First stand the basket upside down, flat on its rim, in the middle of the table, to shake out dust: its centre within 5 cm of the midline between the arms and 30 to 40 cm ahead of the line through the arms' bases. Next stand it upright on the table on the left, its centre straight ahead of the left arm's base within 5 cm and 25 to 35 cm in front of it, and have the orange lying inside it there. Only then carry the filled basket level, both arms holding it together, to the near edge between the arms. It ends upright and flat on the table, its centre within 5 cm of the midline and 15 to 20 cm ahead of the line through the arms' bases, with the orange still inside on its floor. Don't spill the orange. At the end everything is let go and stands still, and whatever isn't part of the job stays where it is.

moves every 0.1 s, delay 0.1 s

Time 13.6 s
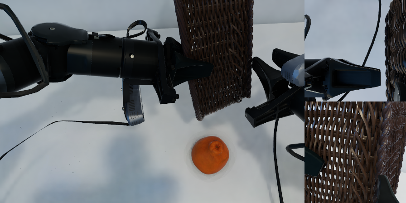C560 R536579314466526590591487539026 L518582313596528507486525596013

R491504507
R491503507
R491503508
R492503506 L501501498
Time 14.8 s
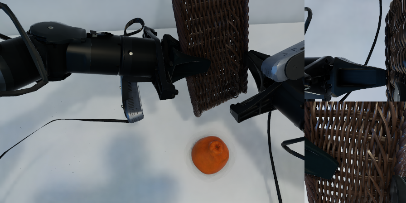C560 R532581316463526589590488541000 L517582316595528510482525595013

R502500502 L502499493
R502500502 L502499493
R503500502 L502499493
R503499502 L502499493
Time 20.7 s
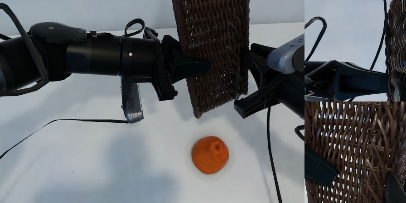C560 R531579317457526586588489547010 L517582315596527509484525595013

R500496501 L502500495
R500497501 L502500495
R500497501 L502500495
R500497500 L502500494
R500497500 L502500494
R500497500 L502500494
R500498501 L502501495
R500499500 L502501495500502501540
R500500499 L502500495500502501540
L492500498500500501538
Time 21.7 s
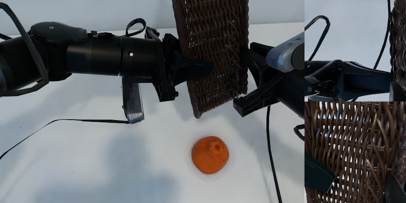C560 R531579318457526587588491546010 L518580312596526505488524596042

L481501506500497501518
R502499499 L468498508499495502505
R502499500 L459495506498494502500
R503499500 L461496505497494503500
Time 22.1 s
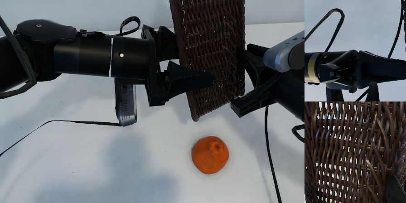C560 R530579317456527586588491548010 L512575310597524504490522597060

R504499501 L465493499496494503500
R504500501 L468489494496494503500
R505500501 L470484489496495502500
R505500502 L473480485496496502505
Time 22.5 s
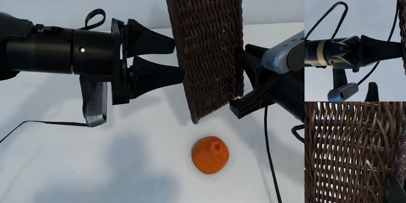C560 R530579318457526586588490547009 L503568305597523505490522597060

L474482488496495503505
R498500498500498500493 L477487495496493503500
R497500497500498500493 L480491501503494505509
R497500497499498500493 L482495505508494506509
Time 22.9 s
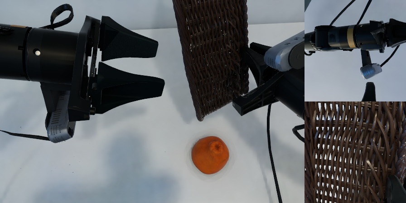C560 R532579318459527587588488545008 L497560296597524502492521597068

R497499497 L485502511514496509507
R497499498 L487507516518497510500
R496501500500498499493 L488510519521497511500
R494503501501498496493 L488510520522497511500
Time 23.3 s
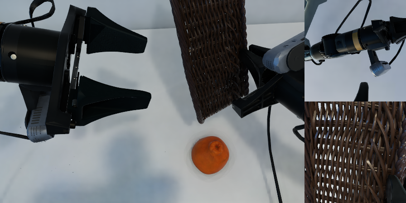C560 R531580318458528586588488546008 L494559294595532503496502600075

R489512502502497489493 L488510520523497511500
R486520504502497483493 L489509520523498510500
R483525506503497478493 L489509520523498510500
R483527507503497476493 L489509520523498510500
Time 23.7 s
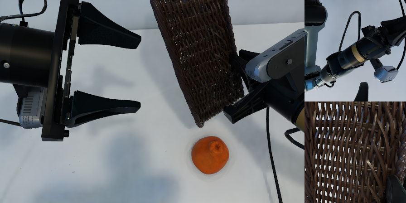C560 R527586318458533585583476551008 L492560294591540507503476597075

R483521508504497475493 L489508519524498510500
R482515508504497475493 L489508520524498510500
R481510508505497475493 L489507522525497510500
R482509507504498476493 L488506523525497509500
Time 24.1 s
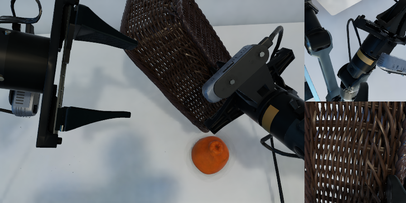C560 R520593319462541583569453554008 L490562293588547511514453587075

R482512507503498476493 L488506523525497509500
R482515507503498476493 L488506522525497509500
R481519506503497475493 L488507522525497509500
R481522506503497475493 L487508522525497509500
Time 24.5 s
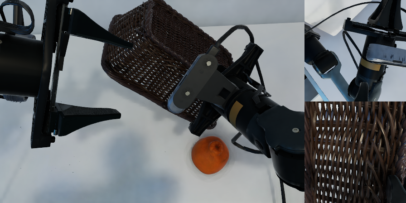C560 R514597321470547583551435556008 L487562294584550519524433570075

R480526506504497475493 L487510522524497509500
R480529506504497475493 L487510522524498509500
R481533505504497475493 L487509522523498509500
R480534505504497475493 L486508521523498509500
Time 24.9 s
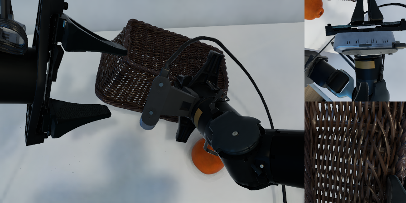C560 R506608322478553582529423557008 L485564294581552527535421550075

R480535506505497475493 L486508521523497508500
R481535506505497476493 L486508521523497508500
R489523505504498483493 L489507520517496505500
R492521505504499486493 L488506520517496505500
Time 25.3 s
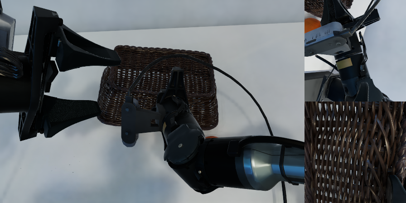C560 R500621322487556582506418557008 L482566295578552534544415529075

R492524505505499487493 L487507520519497506500
R495526505505500489493 L485507520522498508500
R498526503504500493493 L484507521524498508500
R502518503503502497493 L483507521524498508500
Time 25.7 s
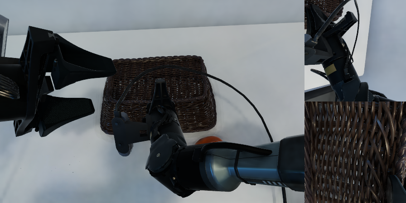C560 R497628324490554583496416554008 L480567294577550539551415509075

R503517502502502498493 L482508521524497508500
R504515500501502497493 L481507521524497508500
R505513499500502497493 L480507520524498507500
R506512499499501497519 L479507520523498506500
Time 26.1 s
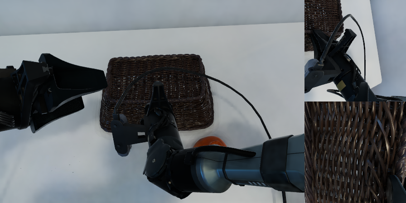C560 R496629324490552585497415552008 L475570295575547546559421484075

R506512499499501497519 L479507519523498506500
R506508496499501497513 L478508518523498506500
R507504494499501498500 L478509516520498506500
R507502494 L481508514515497505500
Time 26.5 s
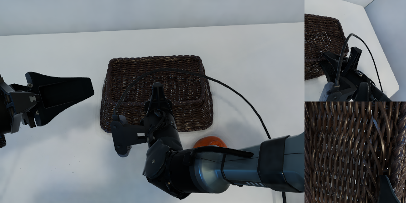C560 R496630324490552585496415552025 L470572296575538554562432461075

R508500493499502497500 L484507513510497504500
R508498492499502497500 L485508513507496503500
R508496492500502497500 L485509513506495502500
R508495493 L485509513505495501500
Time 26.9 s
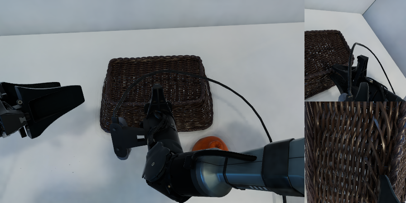C560 R496629322490553584495415553025 L468572296576534555563440450075

R508495493 L485508513505495501500
R508495493 L485508513505495501500
R508498494 L487508512502494501500
R508501496 L489507512500493500500
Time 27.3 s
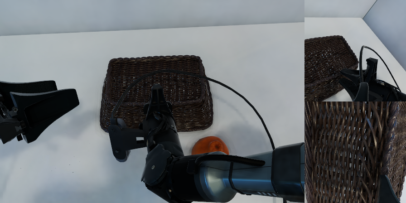C560 R496626320490553584496415552025 L466573296576532556563445445075

R508503498 L489507513498492500500
R508503498 L489507513498492499500
R508503498 L490507513498493499500
R506503498 L490507513498493500500
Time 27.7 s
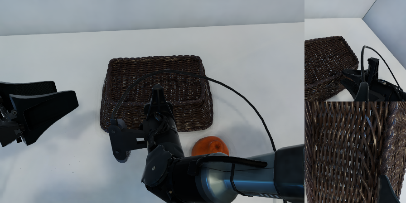C560 R497626320491553585495415553025 L466573296576532557564446445075

R504502499 L491505511498494500500
R502501500 L493503510499495499500
L495503507499496499500
L498502504
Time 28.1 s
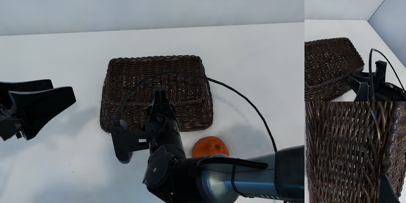C560 R498627320493553585495415553025 L464574299573532560566445449075

L499500502
hold
hold
hold
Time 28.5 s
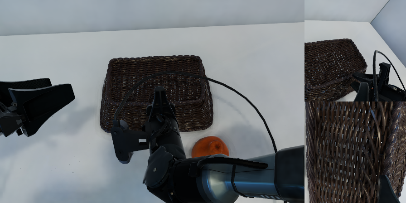C560 R498627320493553585495415553025 L464574299573532561566445450075

hold
R500497498 L499501499501501501500
R501495496 L497502499503502502500
R500493495 L496503499504502502500
R500495496 L499503497503503502500
R500497497 L501502497502503501500
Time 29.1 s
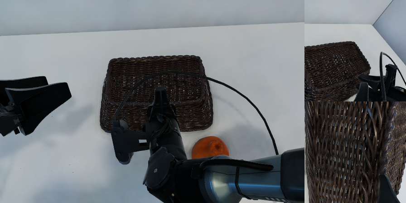C560 R498625319493553585495415553025 L462575300572531563568447448075

L501501497
L501501498
L502501497
L502501497
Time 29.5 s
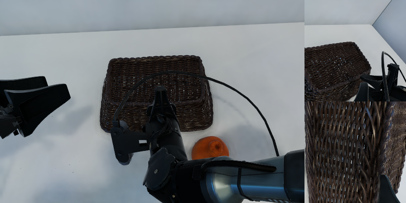C560 R498625319493553585495415553025 L462575300572531562567448447075

L502501498
hold
hold
hold
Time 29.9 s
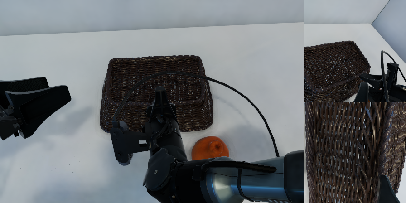C560 R498625318493553585495415553025 L462575300573531562567448447075

R500505504
R499509508500501500500
R499514513499502501500
R497517515499502501500
R495516514500502501500
R493512512
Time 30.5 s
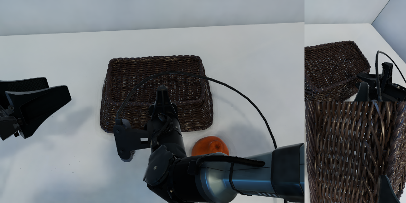C560 R500629321496553584495415553025 L462575300573531562567448447075

R493509510
R493508509500501502500
R493508509
R493509509
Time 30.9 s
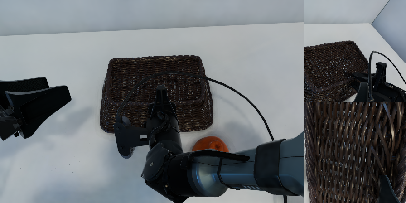C560 R499631324497553585496415553025 L462575300573531562567448447075

R494509509
R494508507
R495507505499500502475
R495506504499500502475
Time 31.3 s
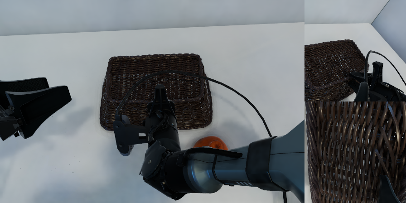C560 R499631326497551586497414551013 L462575300573531561567448447075

R496508502498500501487
R496511500497499500493
R496511500497499500493
R496510500497499500493
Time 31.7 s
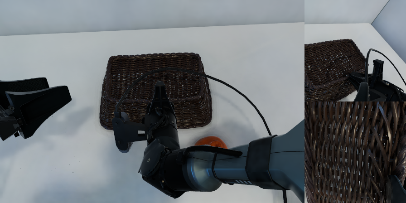C560 R498631326497551586498414551008 L462575300573531561567448447075

R497509500
R498509499
R499508499
R499508498
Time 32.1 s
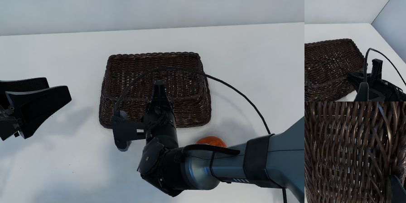C560 R498631327497551586499414550008 L462575300573531561567448447075

R499509498
R499508498
R499508498
R499509498
R499508498497499500519
R499508498497499500519
R499508498498499500513
R501503499
R501502500
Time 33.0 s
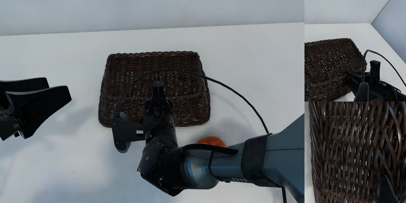C560 R497632326496552585499415552026 L462575300573531561567448447075

R501502500
R502502500
R502497495
R502491491
R503482483
R503473476
R503469477
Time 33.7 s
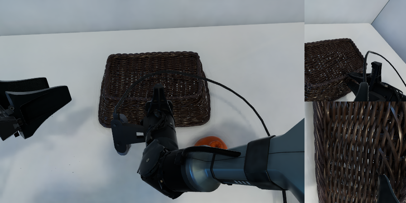C560 R497632322496555583498417555026 L462575300573531561567448447075

R504467484
R506474492503502500500
R506480497503502500500
R506484500504502500500
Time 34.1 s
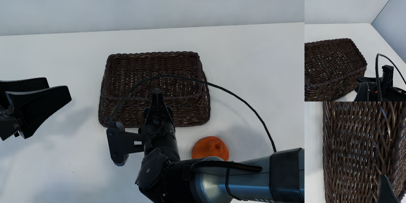C560 R497627317495556583497417556026 L462575300573531561567448447075

R505484501504502500500
R505484501504502500500
R505485502504502500500
R504488502503502500500
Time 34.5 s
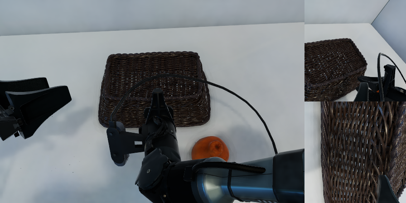C560 R498625318496554584497416554026 L462575300573531561567448447075

R502493501
R500496500
R499498500
hold
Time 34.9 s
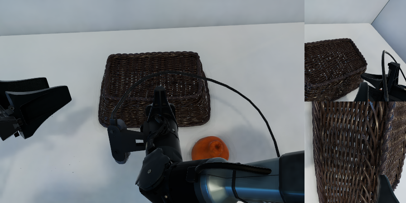C560 R499624318497553585497415553026 L462575300573531561567448447075

hold
R497503505
R495506510500502501500
R494513517
R494519520500502500500
R495518516
